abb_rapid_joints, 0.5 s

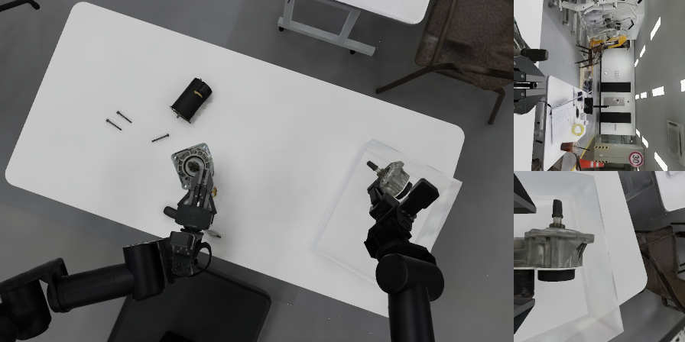R joints -62 -53 82 -71 -113 24 -36, 593 -399 111, 54 -15 -83, -31 -95 -3, 88. L joints -8 19 -55 -102 16 0 65, 466 48 212, 99 16 0, 16 -99 0, 8. Camera 430 -98 1156, 9 4 -99, 36 -93 0
T_ROB_R: MoveAbsJ [-62.2,-53.2,82.5,-71.3,-112.6,24.3,-36.0], vmax, fine, tool0;
T_ROB_R: g_MoveTo 87.7;
T_ROB_L: MoveAbsJ [-7.6,19.0,-54.9,-101.7,15.9,-0.1,64.6], vmax, fine, tool0;
T_ROB_L: g_MoveTo 7.9;

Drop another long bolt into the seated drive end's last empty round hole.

T_ROB_R: g_MoveTo 88.2;
T_ROB_L: MoveAbsJ [-8.6,19.2,-56.8,-98.4,16.5,-3.3,65.3], vmax, fine, tool0;
T_ROB_L: g_MoveTo 0.0;
